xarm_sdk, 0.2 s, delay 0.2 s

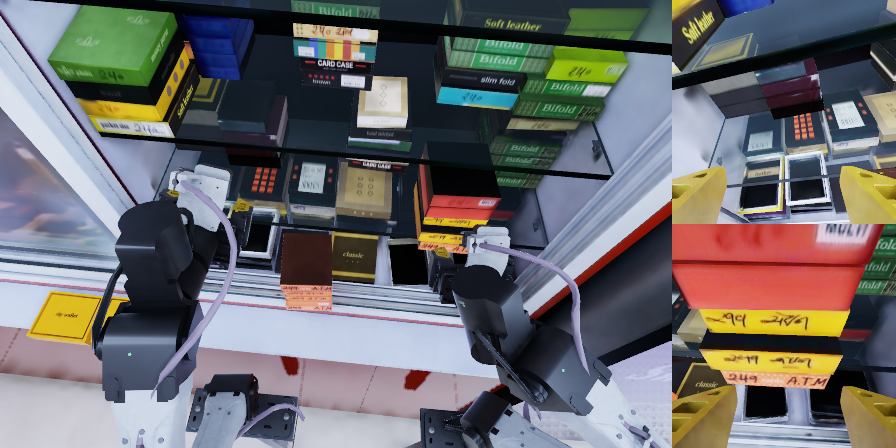R 229 -144 308, 92 0 -39, 2 -100 4, 61. L 231 246 407, 95 6 -32, -2 -97 -24, 64. Camera -94 45 871, 54 4 -84, 8 -100 1
right.set_servo_cartesian([228.7, -143.7, 308.1, 174.8, -67.0, 5.7])
right.set_gripper_position(549)
left.set_servo_cartesian([230.5, 246.2, 406.7, -143.3, -66.8, -35.6])
left.set_gripper_position(583)

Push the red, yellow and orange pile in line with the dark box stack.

right.set_servo_cartesian([236.5, -138.7, 282.2, 177.5, -69.7, 0.7])
right.set_gripper_position(541)
left.set_servo_cartesian([241.9, 257.6, 386.0, -170.8, -64.7, -11.3])
left.set_gripper_position(578)
